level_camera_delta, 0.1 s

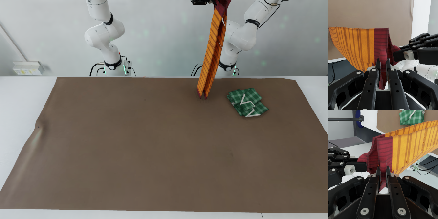R 200 335 759, 68 68 26, -68 73 -12, 12. L 254 323 767, -63 76 -12, -77 -64 3, 12. Camera 879, 0 81 59, 100 -1 0

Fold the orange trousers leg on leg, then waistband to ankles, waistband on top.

R501501500500500500488 L498499497500499499489
